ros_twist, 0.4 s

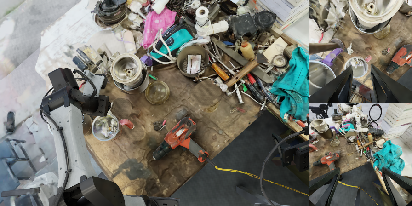R 252 -182 307, 72 29 -63, 37 -93 -1, 97. L 351 385 223, 25 -4 -97, -15 -99 0, 42. Camera 167 72 915, 26 18 -95, 3 -98 -17

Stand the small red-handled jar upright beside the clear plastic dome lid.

right_twist: {linear: {x: 0.000, y: 0.000, z: 0.000}, angular: {x: 0.00, y: 0.00, z: 0.00}}
right_gripper: {position: 0.098}
left_twist: {linear: {x: -0.091, y: 0.008, z: -0.057}, angular: {x: 0.06, y: 0.01, z: -0.46}}
left_gripper: {position: 0.042}
